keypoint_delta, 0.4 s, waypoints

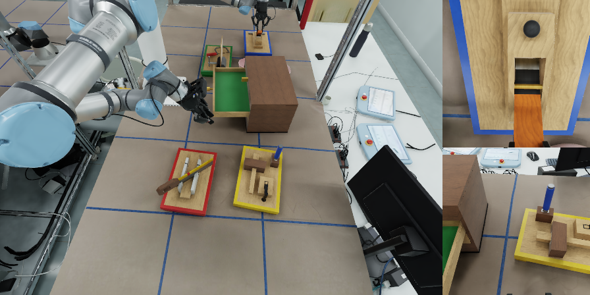R -36 730 662, 62 79 1, 1 0 -100, 37. L 285 848 1611, -1 90 -44, 100 0 -3, 32. Camera 1006, 1 82 57, 100 -1 0

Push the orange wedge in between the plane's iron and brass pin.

R500500500500500496500500505 L502502501468500501531500499
